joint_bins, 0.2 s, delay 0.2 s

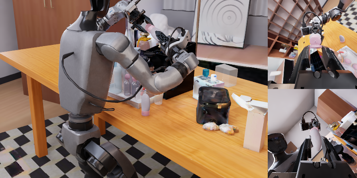R joints -42 -32 -10 9 92 71 46, 281 -49 289, 8 91 42, 64 28 -72, 26. L joints -72 55 -21 -3 -31 12 -73, 287 13 308, 5 -93 -37, -74 22 -64, 30. Camera -593 -972 530, 59 73 -35, 78 -63 1

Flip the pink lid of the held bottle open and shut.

129 133 129 131 130 129 134 38 132 123 132 132 119 127 125 79
